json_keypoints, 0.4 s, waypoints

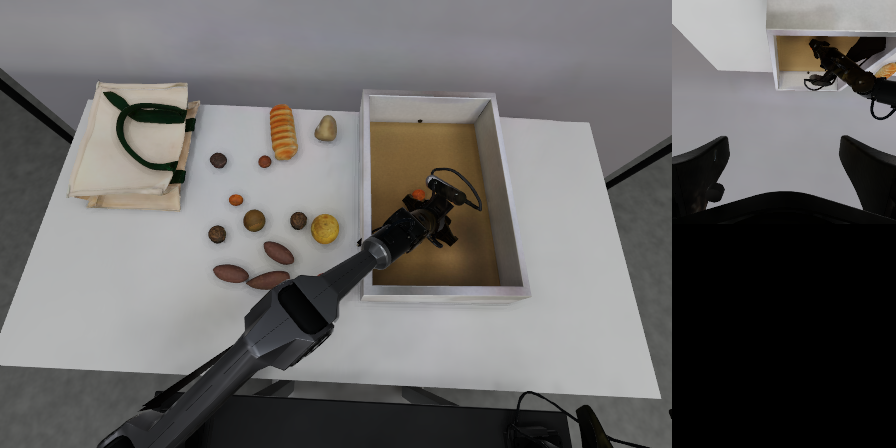R 107 -295 328, 90 4 -43, -5 100 -1, 99. L 473 -175 20, 46 -48 -75, 71 71 -1, 22. Camera 160 47 758, 35 2 -94, 6 -100 0
{"right": {"points": [-1.2, -299.7, 378.7, 110.4, -354.2, 328.4, 104.1, -235.0, 326.9]}, "left": {"points": [417.1, -117.4, 109.5, 487.7, -159.6, 19.6, 457.8, -189.5, 20.2]}}

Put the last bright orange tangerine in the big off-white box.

{"right": {"points": [-1.2, -299.7, 378.8, 110.5, -354.2, 328.5, 104.2, -235.0, 326.9]}, "left": {"points": [419.5, -117.3, 110.4, 498.3, -152.8, 21.7, 455.0, -196.3, 21.9]}}
